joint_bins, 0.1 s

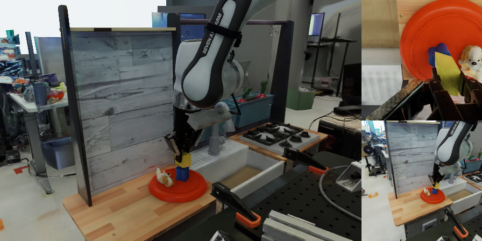R joints -7 47 7 -113 -22 167 13, 618 24 95, 14 1 -99, -9 100 0, 27. Camera 47 459 454, 76 -57 -32, -60 -80 0

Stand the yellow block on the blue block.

129 130 128 130 128 128 128 0
